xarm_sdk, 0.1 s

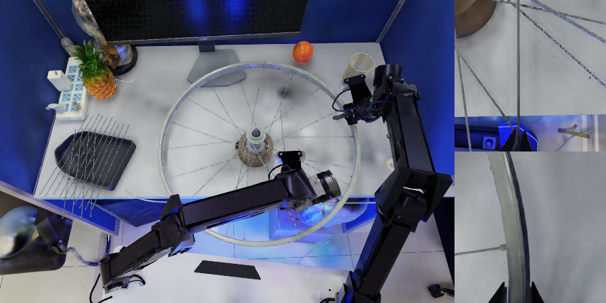R 520 -312 91, 35 16 -92, 39 -92 -1, 13. L 278 -136 83, 43 -1 -90, 11 -99 7, 1. Camera 12 -14 886, 40 7 -91, 11 -99 -2
right.set_servo_cartesian([520.0, -312.2, 90.8, -179.6, -22.5, 22.8])
right.set_gripper_position(128)
left.set_servo_cartesian([278.0, -136.2, 82.8, 175.7, -25.1, 8.1])
left.set_gripper_position(9)

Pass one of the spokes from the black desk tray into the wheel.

right.set_servo_cartesian([519.9, -312.5, 90.8, -179.7, -22.5, 22.8])
right.set_gripper_position(0)
left.set_servo_cartesian([280.9, -134.6, 84.6, 176.1, -26.3, 7.7])
left.set_gripper_position(0)
